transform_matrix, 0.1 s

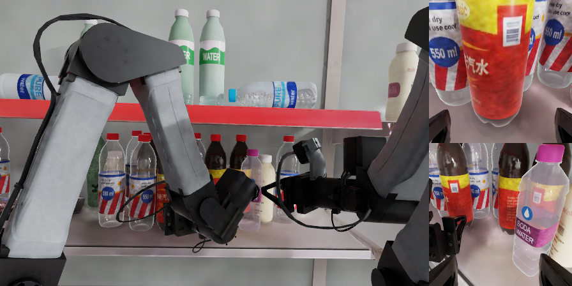R 295 -129 146, 71 69 -13, 70 -72 -1, 65. L 342 80 73, 85 50 -17, 50 -86 0, 81. Camera -252 -1 297, 99 1 -10, 2 -100 2
right matrix: 0.101 0.698 0.709 0.295 0.085 -0.716 0.692 -0.129 0.991 -0.009 -0.132 0.146; gripper: 0.065
left matrix: 0.150 0.503 0.851 0.342 0.083 -0.864 0.496 0.080 0.985 -0.004 -0.171 0.073; gripper: 0.081

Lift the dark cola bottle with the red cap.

right matrix: 0.103 0.700 0.707 0.294 0.090 -0.714 0.694 -0.129 0.991 -0.008 -0.137 0.143; gripper: 0.064
left matrix: 0.090 0.612 0.786 0.364 0.057 -0.791 0.609 0.100 0.994 -0.009 -0.106 0.069; gripper: 0.080
